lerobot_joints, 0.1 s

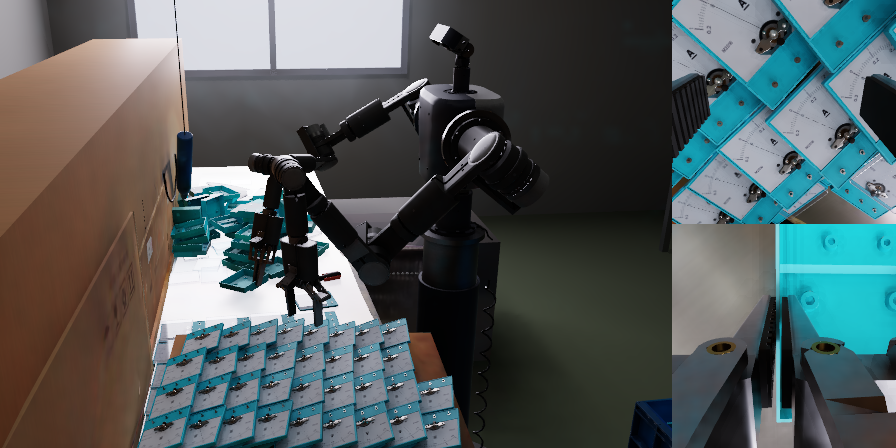R joints -32 84 32 -70 51 81 -1, 560 -34 48, 21 29 -93, 79 -62 -1, 3. L joints -129 -105 89 -104 23 146 -32, 448 415 149, -6 1 -100, 67 -74 -5, 75. Camera 522 1774 875, -10 -93 -34, -99 11 0
{"right_j1.pos": -32.0, "right_j2.pos": 83.8, "right_j3.pos": 32.3, "right_j4.pos": -70.5, "right_j5.pos": 50.8, "right_j6.pos": 80.9, "right_j7.pos": -1.5, "right_grip.pos": 4, "left_j1.pos": -129.1, "left_j2.pos": -105.4, "left_j3.pos": 88.5, "left_j4.pos": -104.2, "left_j5.pos": 23.1, "left_j6.pos": 145.6, "left_j7.pos": -32.1, "left_grip.pos": 100}

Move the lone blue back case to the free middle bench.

{"right_j1.pos": -31.9, "right_j2.pos": 91.1, "right_j3.pos": 31.8, "right_j4.pos": -65.7, "right_j5.pos": 44.2, "right_j6.pos": 81.4, "right_j7.pos": 9.3, "right_grip.pos": 0, "left_j1.pos": -129.1, "left_j2.pos": -105.4, "left_j3.pos": 88.5, "left_j4.pos": -104.2, "left_j5.pos": 23.1, "left_j6.pos": 145.6, "left_j7.pos": -32.1, "left_grip.pos": 100}
